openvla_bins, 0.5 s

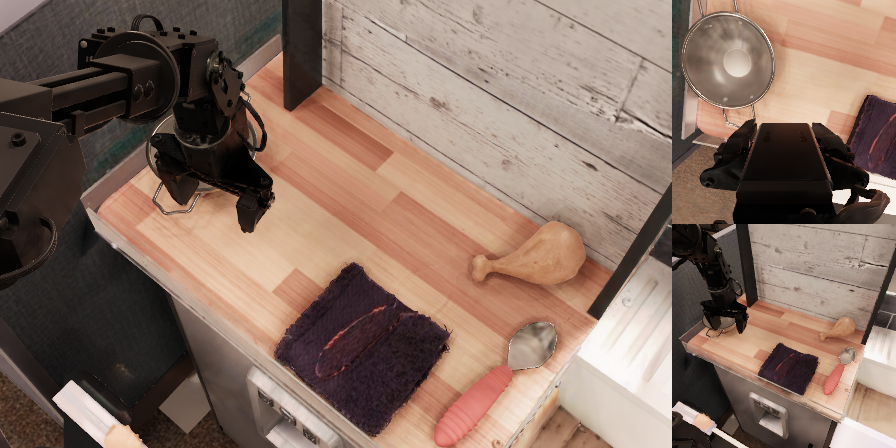R -92 -19 654, 0 50 86, 90 37 -22, 51. Camera 619, 0 -52 -85

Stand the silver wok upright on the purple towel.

105 115 138 128 124 119 255
